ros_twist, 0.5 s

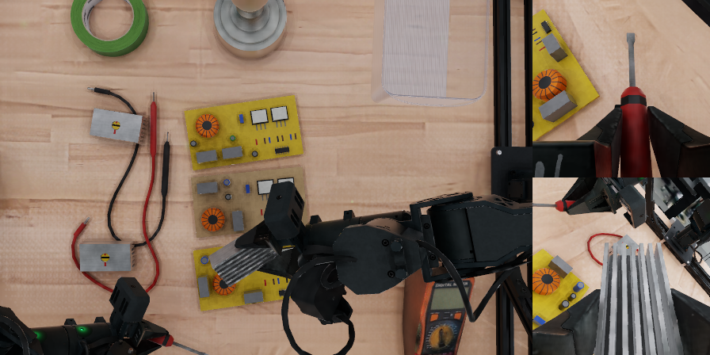R -85 -15 170, -17 86 -48, 67 46 58, 44. L -226 128 64, -16 -68 -72, -89 42 -20, 17. Camera -4 -11 704, 3 -4 -100, 1 -100 4

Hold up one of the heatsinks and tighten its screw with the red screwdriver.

right_twist: {linear: {x: -0.001, y: 0.003, z: -0.003}, angular: {x: -0.13, y: 0.52, z: -0.35}}
right_gripper: {position: 0.000}
left_twist: {linear: {x: -0.005, y: 0.007, z: -0.089}, angular: {x: -0.02, y: 0.39, z: 0.00}}
left_gripper: {position: 0.000}
